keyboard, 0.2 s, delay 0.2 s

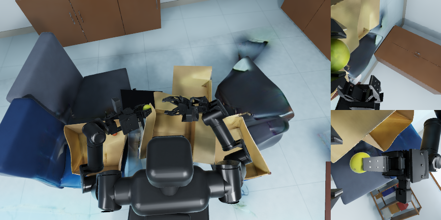R -20 930 552, -98 19 8, -13 -86 49, 65. L -117 946 550, 80 18 57, 58 -45 -68, 52. Camera 1401, -1 87 50, 100 2 0

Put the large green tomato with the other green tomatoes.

R> a4 r1 w1 q1 z2 L> d6 r2 w1 l1 x7
